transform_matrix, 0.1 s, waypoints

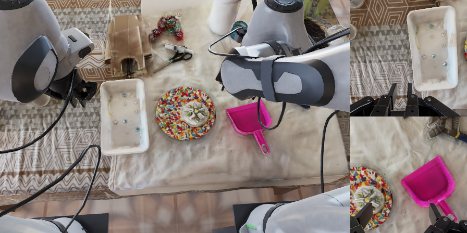R 382 -229 153, 1 0 -100, -38 -93 0, 88. L 346 221 206, 0 1 -100, -5 -100 0, 21. Camera -3 -2 863, 41 -5 -91, -6 -100 2
right matrix: 0.926 -0.378 0.014 0.382 -0.378 -0.926 -0.003 -0.229 0.014 -0.003 -1.000 0.153; gripper: 0.088
left matrix: 0.999 -0.054 -0.002 0.346 -0.054 -0.999 0.005 0.221 -0.002 -0.005 -1.000 0.206; gripper: 0.021

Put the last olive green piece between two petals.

right matrix: 0.968 -0.250 0.004 0.362 -0.250 -0.968 -0.004 -0.258 0.004 0.003 -1.000 0.159
left matrix: 0.998 -0.060 -0.004 0.346 -0.060 -0.998 0.005 0.221 -0.004 -0.005 -1.000 0.206
